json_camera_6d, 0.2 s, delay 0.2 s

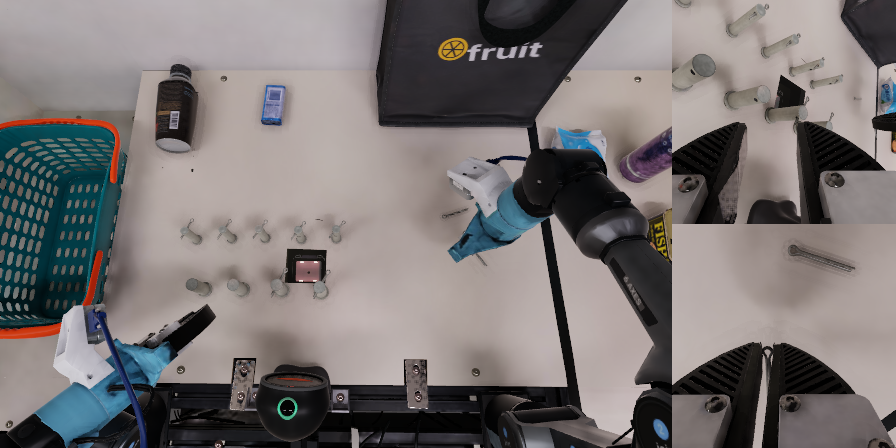R 222 31 653, -8 33 94, 82 -52 26, 7. L -193 132 555, 49 -43 75, 68 -35 -65, 32. Camera 691, -1 -29 -96
{"right": {"position": [0.222, 0.031, 0.653], "rotation": [-0.571, -0.788, 0.229, 0.817, -0.517, 0.257], "gripper": 0.007}, "left": {"position": [-0.193, 0.132, 0.555], "rotation": [-0.543, -0.831, -0.120, 0.679, -0.350, -0.645], "gripper": 0.032}}

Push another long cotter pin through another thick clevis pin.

{"right": {"position": [0.161, 0.024, 0.638], "rotation": [-0.393, -0.888, 0.240, 0.911, -0.341, 0.233], "gripper": 0.002}, "left": {"position": [-0.192, 0.132, 0.555], "rotation": [-0.542, -0.831, -0.120, 0.680, -0.350, -0.645], "gripper": 0.033}}
